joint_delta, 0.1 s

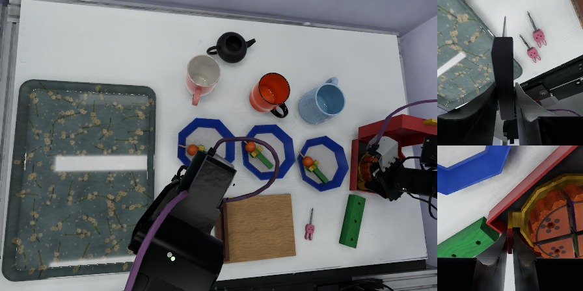R joints -12 96 65 -50 -10 -45, 296 -361 52, 18 15 -97, 57 -82 -3, 5. L joints -28 91 89 -78 2 6, 244 176 178, 14 -10 -98, -57 -82 1, 18. Camera 300 200 708, 15 -21 -97, -2 -98 21

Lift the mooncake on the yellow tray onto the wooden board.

R503477546451500498495 L500500500500500500482
